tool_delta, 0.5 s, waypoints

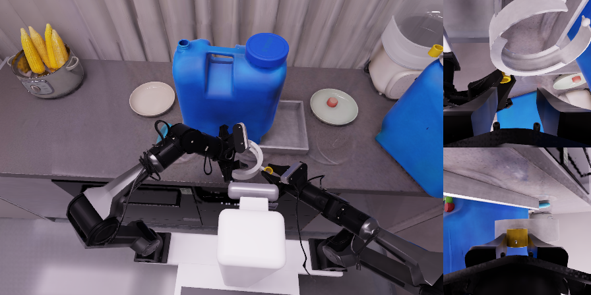R 142 723 353, -68 31 66, -70 -2 -71, 28. L 54 652 362, 65 74 17, -8 -16 98, 45. Camera 857, -1 85 52, 100 1 0

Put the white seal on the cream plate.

R501502500499500498472 L504479518517498492499
